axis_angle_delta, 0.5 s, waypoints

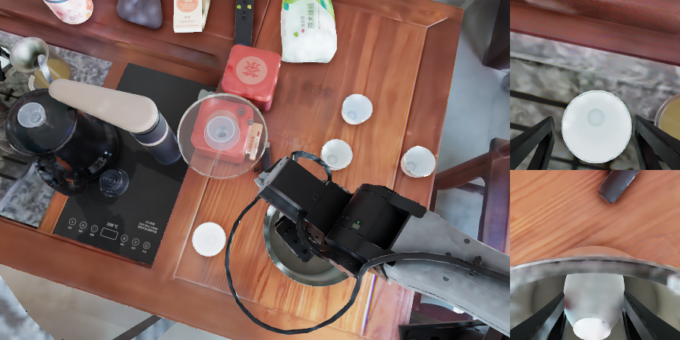R 225 -43 60, 15 13 -98, 64 -77 0, 47. L 585 544 5, 54 -8 -84, -13 -99 1, 72. Camera 173 38 630, 24 -2 -97, -6 -100 1

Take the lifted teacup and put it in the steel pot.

right position: -0.1 0.0 1.3; gripper: 6.2
left position: 0.0 0.0 0.1; gripper: 6.5
